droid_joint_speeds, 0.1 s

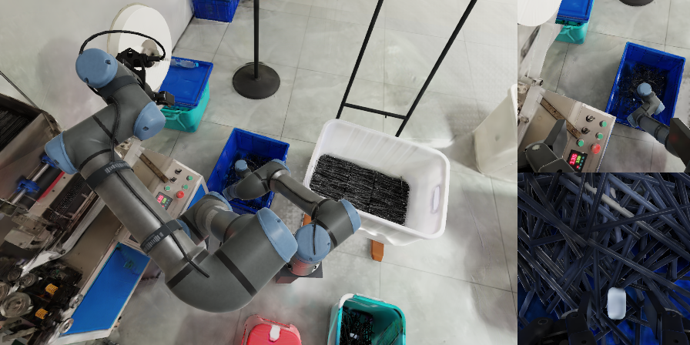R joints -53 -211 -32 -27 90 85, 586 61 36, 0 -1 -100, -75 -67 1, 49. L joints -44 -53 -111 -85 70 41, 369 284 1124, 48 0 -88, 1 -100 1, 87. Camera -197 -46 1778, 46 0 -89, 3 -100 2

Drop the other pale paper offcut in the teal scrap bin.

[0.00, 0.02, -0.03, 0.01, 0.00, 0.00, 0.45, 0.00, 0.00, 0.00, 0.00, 0.00, 0.00, 0.01]
